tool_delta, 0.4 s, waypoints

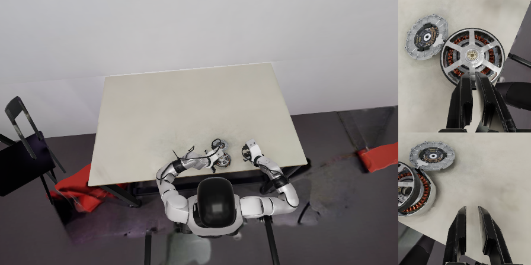R 231 1046 439, -35 69 63, 88 1 48, 16. L 72 1046 400, 53 78 33, 52 1 -85, 7. Camera 1114, -2 88 48, 100 2 0

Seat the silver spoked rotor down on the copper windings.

R500499499500500501499 L512500502500505501493
